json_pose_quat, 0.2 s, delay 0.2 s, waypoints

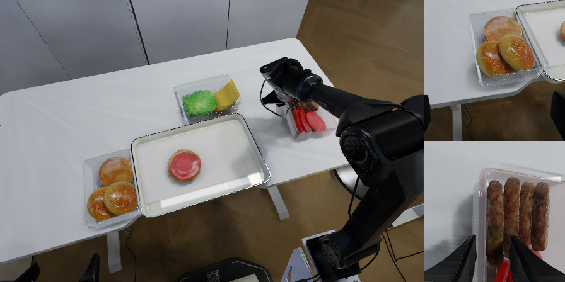R 430 -341 77, 33 -45 -83, -12 -89 43, 28. L 94 266 159, 81 -6 -59, -9 -100 -2, 100. Camera 11 12 639, 50 -12 -86, -24 -97 0
{"right": {"position": [0.430, -0.341, 0.077], "rotation": [0.231, 0.956, -0.019, 0.179], "gripper": 0.028}, "left": {"position": [0.094, 0.266, 0.159], "rotation": [0.012, 0.889, -0.045, 0.455], "gripper": 0.100}}

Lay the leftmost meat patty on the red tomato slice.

{"right": {"position": [0.437, -0.346, 0.071], "rotation": [0.230, 0.955, -0.019, 0.184], "gripper": 0.021}}
